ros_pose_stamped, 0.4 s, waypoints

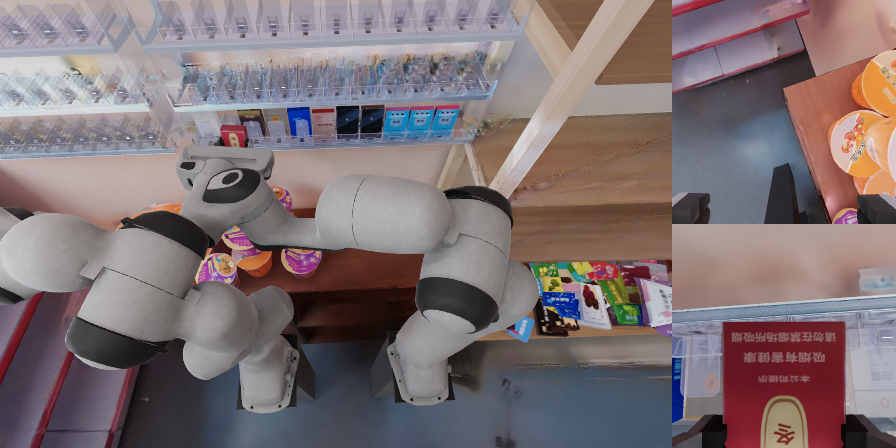R 387 235 542, 98 -9 -15, 10 99 4, 50. L 174 700 346, 0 0 -100, 94 -35 0, 78. Camera -191 12 1104, 52 -1 -85, -4 -100 -2
right_pose: {position: {x: 0.3870, y: 0.2354, z: 0.5423}, orientation: {x: 0.050, y: 0.756, z: -0.018, w: 0.653}}
right_gripper: {position: 0.0504}
left_pose: {position: {x: 0.1742, y: 0.7003, z: 0.3457}, orientation: {x: 0.822, y: 0.570, z: -0.001, w: 0.000}}
left_gripper: {position: 0.0780}

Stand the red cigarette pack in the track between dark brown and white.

right_pose: {position: {x: 0.4070, y: 0.2671, z: 0.5596}, orientation: {x: 0.019, y: 0.706, z: -0.018, w: 0.708}}
right_gripper: {position: 0.0479}
left_pose: {position: {x: 0.1742, y: 0.7003, z: 0.3456}, orientation: {x: 0.822, y: 0.569, z: 0.000, w: 0.000}}
